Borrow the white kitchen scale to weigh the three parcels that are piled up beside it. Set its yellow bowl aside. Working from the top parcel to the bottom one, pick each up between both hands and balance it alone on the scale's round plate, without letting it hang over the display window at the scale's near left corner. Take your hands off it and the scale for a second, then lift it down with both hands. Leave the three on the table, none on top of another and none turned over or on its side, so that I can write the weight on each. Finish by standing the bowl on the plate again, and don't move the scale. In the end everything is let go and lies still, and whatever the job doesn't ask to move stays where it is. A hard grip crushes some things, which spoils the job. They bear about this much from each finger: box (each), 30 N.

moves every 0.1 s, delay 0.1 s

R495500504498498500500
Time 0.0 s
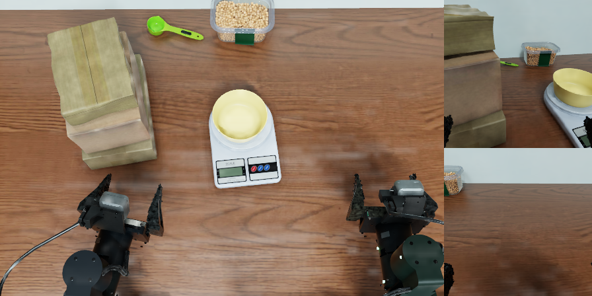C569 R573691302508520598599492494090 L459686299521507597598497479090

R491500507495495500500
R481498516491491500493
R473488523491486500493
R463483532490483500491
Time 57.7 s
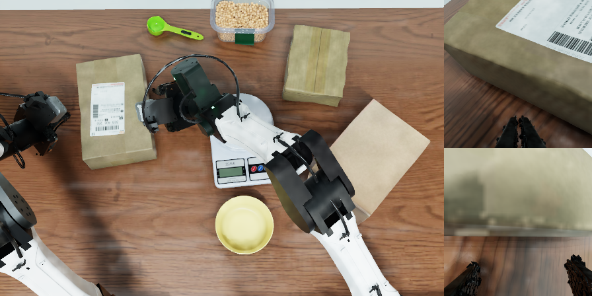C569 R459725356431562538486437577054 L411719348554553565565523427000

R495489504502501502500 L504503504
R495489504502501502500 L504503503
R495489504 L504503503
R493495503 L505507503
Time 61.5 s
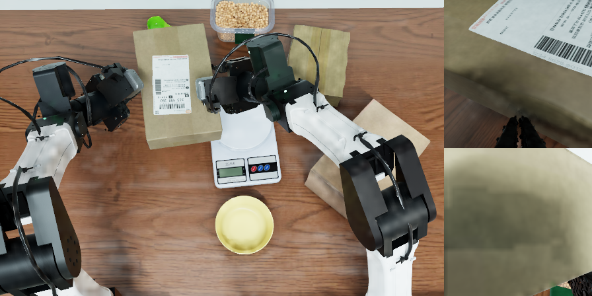C569 R496704359434558547494434574054 L458699354560550562557527422000

R540478482505489508500 L578505496495506494500
R537485483505488509500 L575518496493506495500
R526499482503488508500 L565528495492506495500
R517511480501488508500 L555537494491506496500
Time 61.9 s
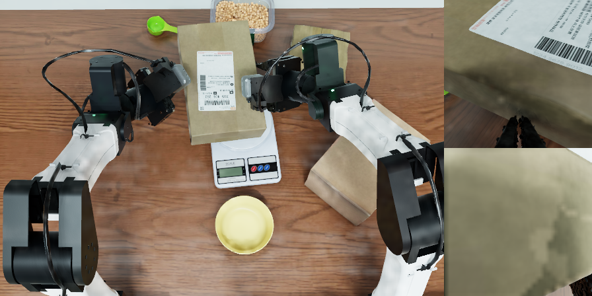C569 R518705360436558551497432574054 L480700356563550559554526420000

R501516478500487508500 L539535492493505497500
R491522477498487509500 L530532489495505497500
R484523474496488508500 L523526485496506497500
R482525471494489508500 L520525481495507497500
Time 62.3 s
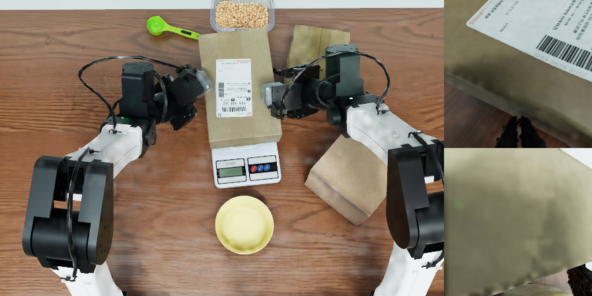C569 R526711360436557552497430572054 L487711356563552558555523420000

R481515473495489508500 L520514482497507496500
R481509475495489508500 L520507484498507496500
R481506477495489508500 L520505485498507496500
R481504479496489507500 L519503487498508497500
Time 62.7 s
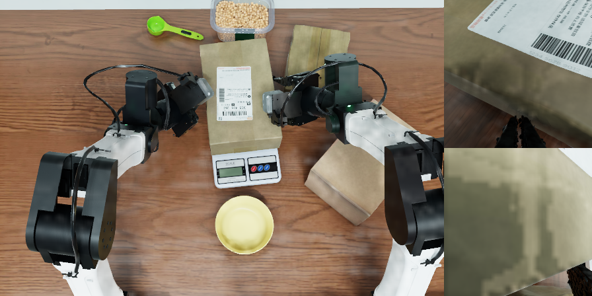C569 R527715358435557551497431572054 L487714355562553558556522420000

R481504479496489507500 L519503487498508497500
R481504479496490508500 L519503487498508497500
R481504479496490508500 L519503487498508497500
R481504479496490507500 L519503487498508497500
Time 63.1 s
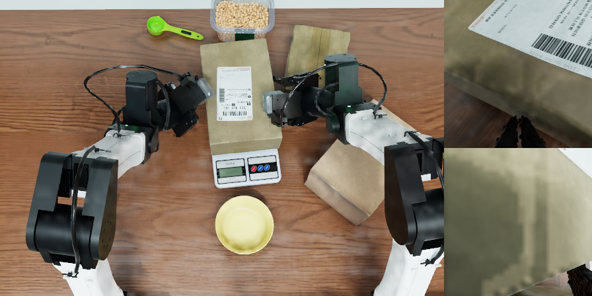C569 R527715358435556551496431572054 L487714355562553558556522420000

R481504479495490507500 L519503487498508497500
R481503479495490507500 L519503487498508497500
R484502482496491507500 L515499490499506498500
R486500484496493506500 L510495493500505499500
R493499489497496504500 L503496497500502500500
R500499494498499502500 L495495501500499502500
R507500498498501501500 L488496504500497502500
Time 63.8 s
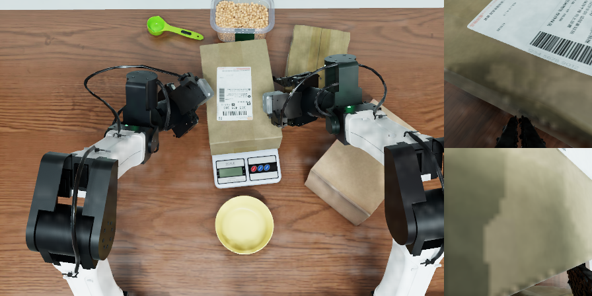C569 R527715358435556551496430572054 L487715354562554557556521420000

R513501502498503501500 L481496507501495502500
R517500503498504501500 L477494510502494501500
R521500504498505501500 L476494510503494501500
R518500503498504501500 L477494510503494501500
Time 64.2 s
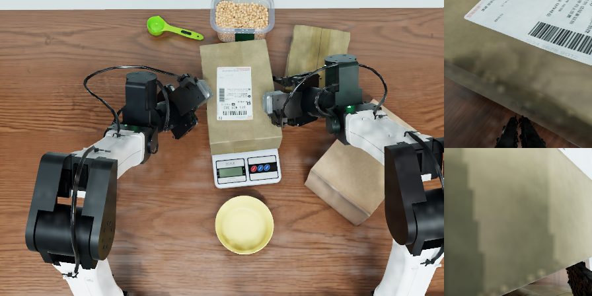C569 R527715358436557552497431572054 L486716354561555557557520420000

R516501502498503501500 L482494508502495501500
R514500501498503501500 L486495506502496501500
R513500501498503501500 L487494506502497501500
R513501501498503501500 L487494506502497501500
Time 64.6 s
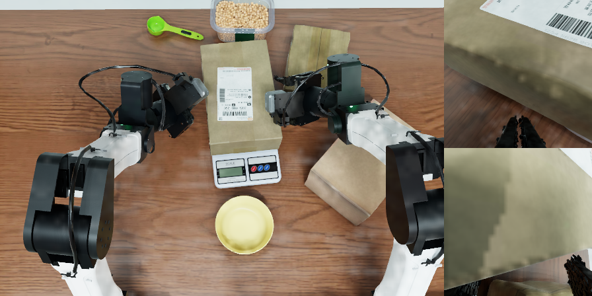C569 R528715358436556552497431572054 L484716355560555558558520421000

R513501501498503501500 L487494506502497501500
R511500501 L489494506502497501500
R506500500 L493495504502498501500
R502499500 L497495503
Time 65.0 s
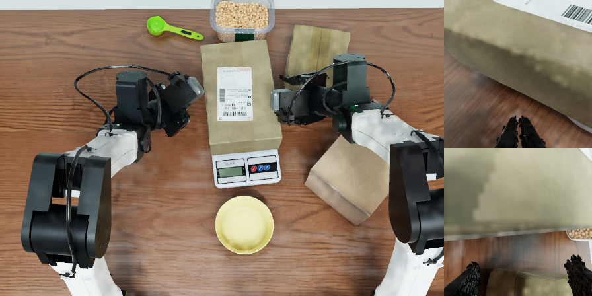C569 R531716359437557553500432573054 L482716355559555559560520422000

L498495503
L498496503
L498498502
L498499502
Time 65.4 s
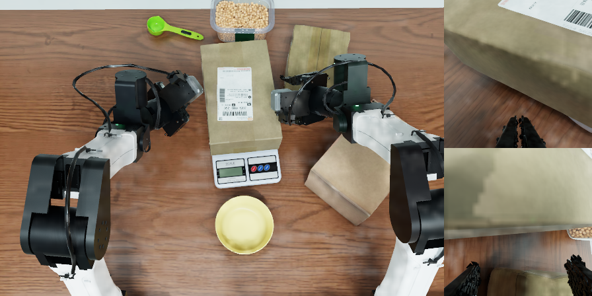C569 R531716359437557553500432573054 L481715356558555560560521423000

L499499502
hold
hold
hold
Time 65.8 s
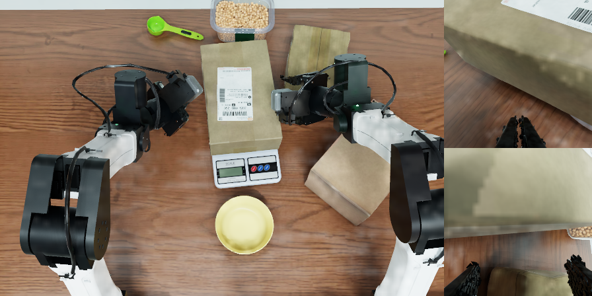C569 R531716359437557553500432573054 L481715356557555561561521423000

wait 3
R494499498501499499500 L506499499501502500500
R488499496501497499500 L511499497
R479499492500495500500 L520499494500505500500
R471498489500493500500 L526499491500507500500
R465495486501490502500 L533496488500510498500
R466492486501489504500 L533493487501511496500
R468481487503489505500 L529483490502511495500
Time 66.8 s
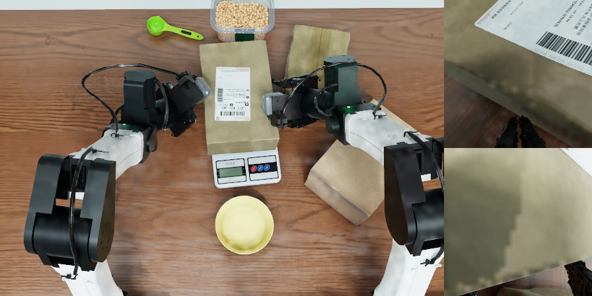C569 R526716357435557549497433574054 L486714355560555559557522421000

R464469486504487507500 L533472489504513493500
R465456487505487507500 L533459490505513493500
R465444490507487508500 L533448492506513493500
R466446491507488508500 L533451492505513493500
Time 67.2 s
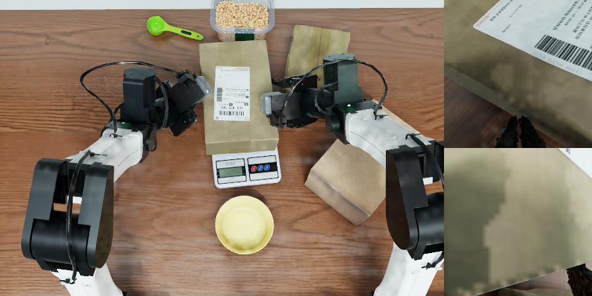C569 R525713356434558548496433574054 L486711354560555558557522421000

R466455490505488507500 L533460491504512493500
R467470487503487507500 L533476489502513493500
R467479486503487507500 L533485487501513493500
R467482486503487507500 L533487487501513493500
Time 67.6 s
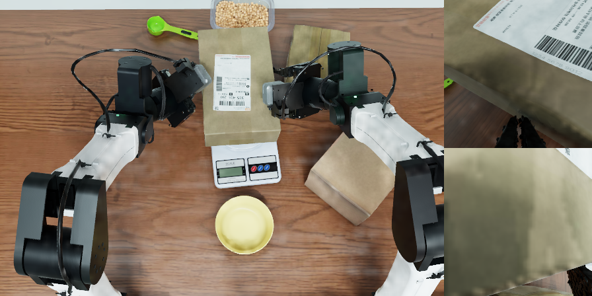C569 R525704357434556550497431573054 L486702356560553560557524422000

R467482486503487507500 L533487487501513493500
R467482486503487507500 L533487487501513493500
R467482486503487507500 L533487487501513493500
R467482486503487507500 L533487487501513493500
R466482486503487507500 L533487487501513493500
R464488483502488506500 L526494482499513492500
R462493480501489506500 L519501476496513492500
R448492474501490506500 L505502471495513491500
R437492468500490505500 L493502466495512490500
R426492462499492505500 L481500463495512489500
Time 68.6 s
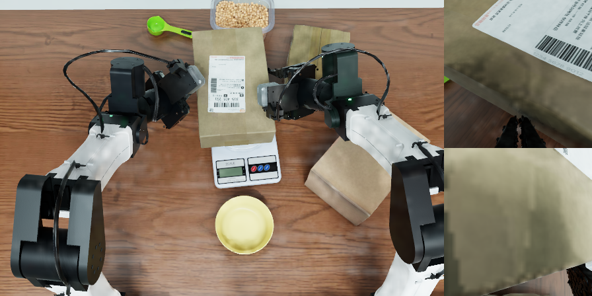C569 R520704356433555550497431572054 L481703354560554559558522421000

R421490460500493505500 L476496463496512488500
R419496459498495504500 L473493464498513487500
R420503459497496503500 L474493464499513486500
R421508459497497502500 L475500465498513485500
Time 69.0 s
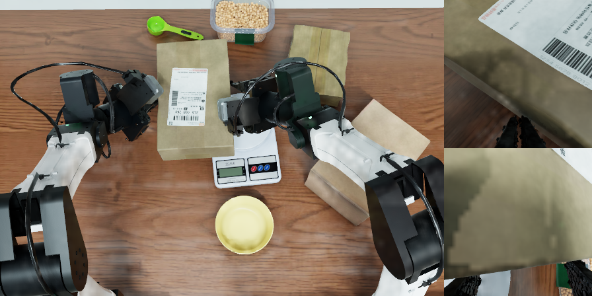C569 R500704348432555549496431572054 L461704347559556558563514423000

R421513460497498502500 L475505467498513483500
R424518461497500502500 L476507469499512482500
R426521462497501502500 L476509474501511481500
R430522463498502503500 L479513476501509481500
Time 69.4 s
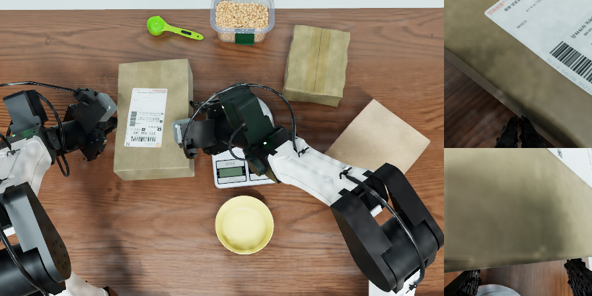C569 R480707337433556549496432573054 L441709337560559554566502425000

R432521464500502504500 L480515479502507482500
R443525468500502503500 L490520483502506483500
R452528471500502503500 L498525487502505484500
R466530476499501502500 L511526490502505485500
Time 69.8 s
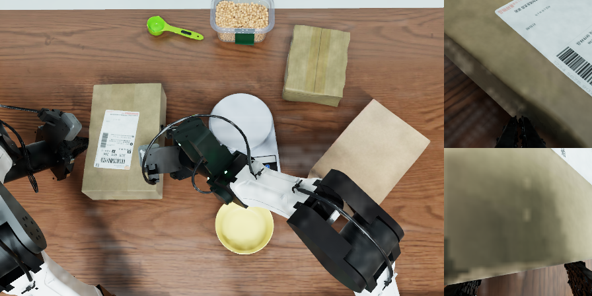C569 R465716328437557552500432574054 L426717329564557551566492426000

R475532479 L518525492501504485500
R481528482499497501500 L524522492500504485500
R484526482499496501500 L528521491499504485500
R485517481499495502500 L528516491499503487500
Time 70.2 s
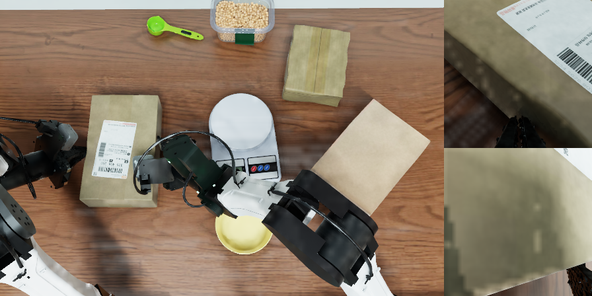C569 R462725327440558555503433574054 L423723328566555551565492425000

R484515480499494501500 L527516490497503488500
R485515478498493500500 L528516488495503488500
R485515478498493500500 L528516488495503488500
R485515478498493500500 L528516488495503488500
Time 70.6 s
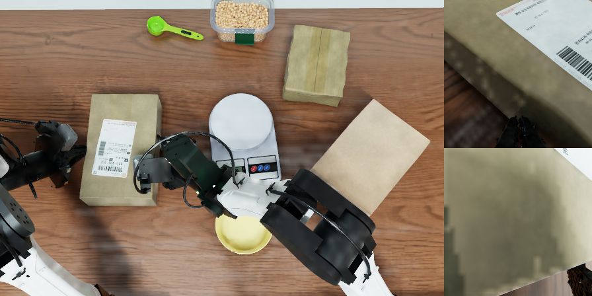C569 R462725327440556556504432573054 L423724328566553553565494424000

R485515478498493500500 L528516488495503488500
R485515478498493500500 L528515488494503488500
R485515478498493500500 L528515488494503488500
R485515478498493500500 L528515488494503488500
R485515478498493500500 L528515488494503488500
R487511480499494500500 L526512489495503489500
R488506483500495500500 L524508491496503490500
R495502489500498499500 L518502493497502493500
R502498496501501499500 L511497495498502496500
R510498504501503498500 L504496495499500497500
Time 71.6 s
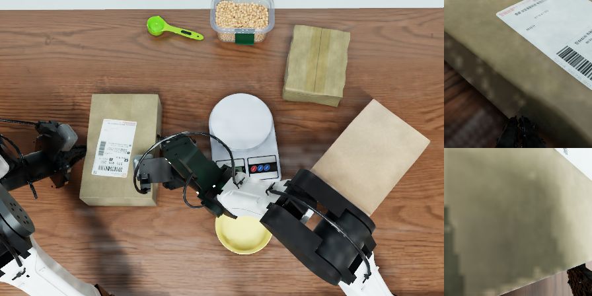C569 R462725327440557556504432573054 L423724328566553553565494424000

R518498511502506498500 L497494496500498498500
R521492513502506498500 L492488497501497498500
R526488515501506498500 L487482497502496498500
R525477509501504499500 L485473499502497498500
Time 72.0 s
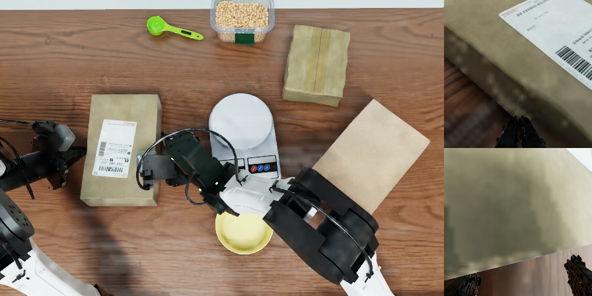C569 R465724330442557558506432573054 L421722327565554553566493426000

R522469502 L486465500503499499500
R521466494499502500500 L490466502504500499514
R522466489497502501500 L492470502504501500506
R532470482493506503500 L496480500504500498506
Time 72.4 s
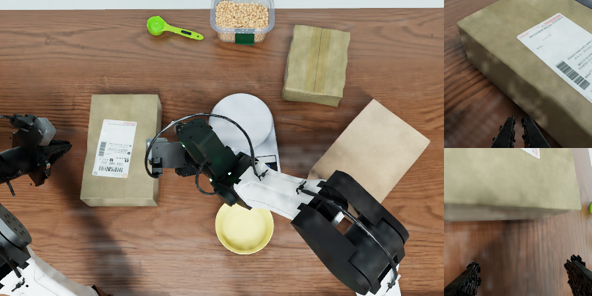C569 R472713331444558560509433573054 L416711327564554555568493427006

R540474476489509504500 L498486499504500498500
R549478467485513506500 L500488496504499497515
R554479462482516509500 L501485495504499497511
R558487457479520511495 L501482493505499496518
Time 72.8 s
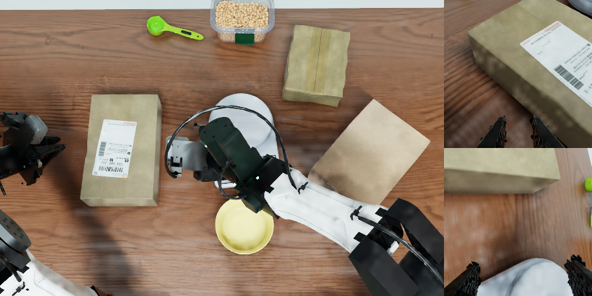C569 R486703323448564557517443580054 L414707326563554556569495428018

R559495454476522512495 L502482492505499496514
R557508452474523513500 L500482491506498496521
R554517452472524514500 L499481490506498497515
R546526456471525514500 L499481489506498497522
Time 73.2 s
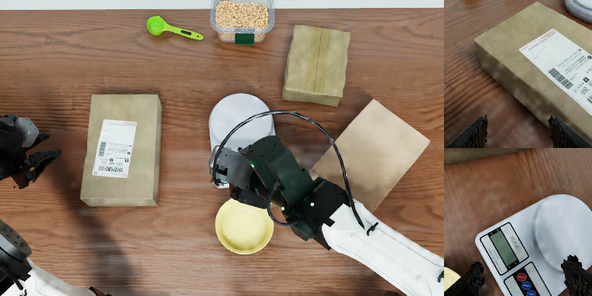C569 R506699308453571552541466585050 L412702323561552559570498429044

R538532460470526514500 L499482489506499497516
R526535469471524514500 L499483489506499497520
R519537474472523513500 L498484490507499498513
R511531482477518510500 L499486494506499499511
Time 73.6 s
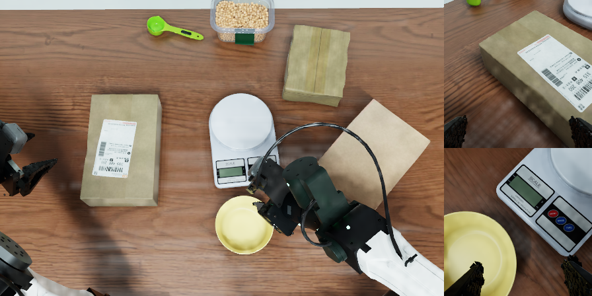C569 R519706296454578543565496576050 L410696319560551562572500430072

R505525486482514507500 L501488496506500498505
R502516492489508504500 L503493499504500497500
R502515494493504502500 L503496500503500496500
R503515495495502499500 L503497501503500496500
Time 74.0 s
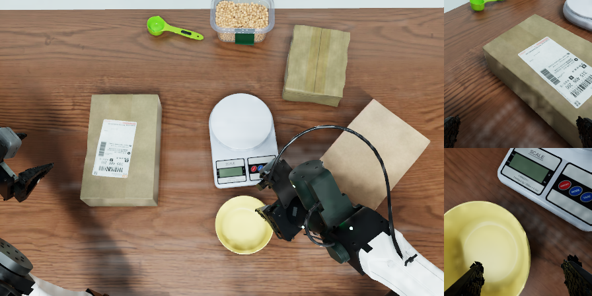C569 R520709293452580537574514566050 L409694317559550564572504431079

R504515494496501498500 L503497501503500496500
R504515494496501497500 L503497502502500496500
R504515494497500497500 L503497502502500496500
R503513496497500498500 L503498502502500497500
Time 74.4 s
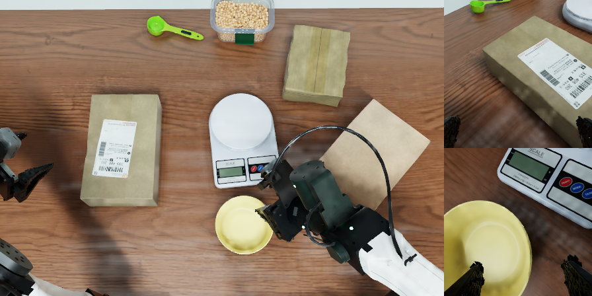C569 R520711293452580536575516564050 L410693317559549564572504431079

R502508498 L502499502
R501503499
L501502500
L501503500
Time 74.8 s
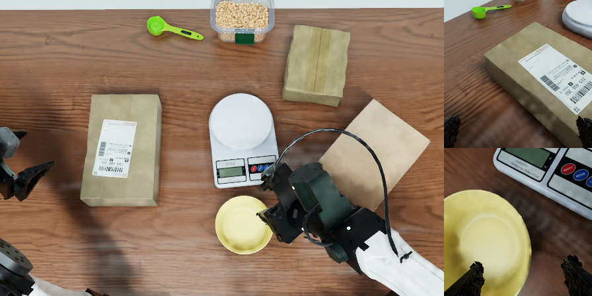C569 R521713292454582534575516564050 L410692318560546565572505431079

L501503500
L501503499
L501503499
L501503499
L501503499
L501503499
L501503499
L501503499
L501503499
L501503499
L501503499
L501502499
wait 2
R498507501500500499500
R496514502499500498500
R494522503
R493527504498500498500
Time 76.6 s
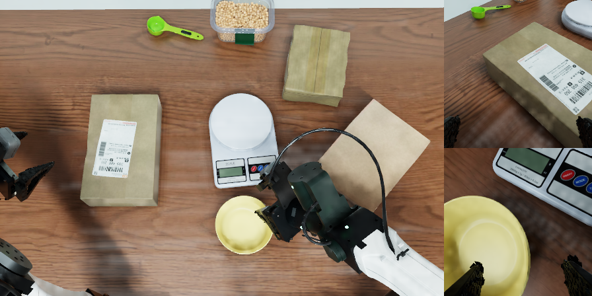C569 R520714293453581536575516564050 L410693318560546565572504431079

R492527505
R491526504
R492523502
R494520501
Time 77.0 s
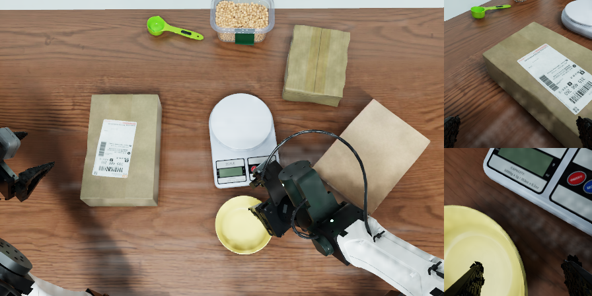C569 R517722296452580535575516564050 L410693318560546565572504431079

R497514500
R499509499
R500506498500501498460
R500505498500501498460
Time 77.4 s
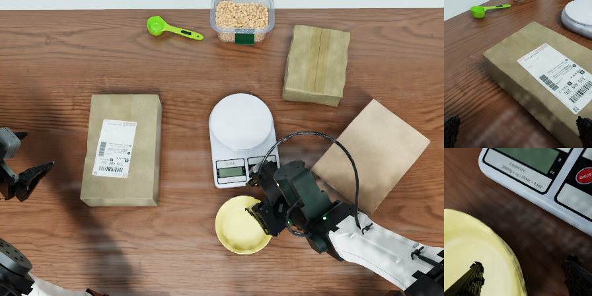C569 R516725297452581535575517564039 L410693318560546565572504431079

R500506498500501498472
R501505498499501498489
R501505498499501498493
R501504498499501498493
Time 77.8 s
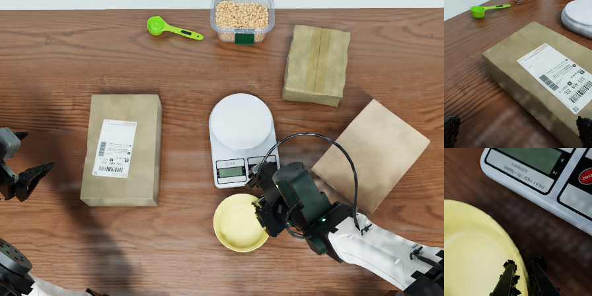C569 R515725297452580535575517564007 L410693318560546565572504431079

R501504499499500498493
R500498500500500498493
R499491500501500499494
R500483500
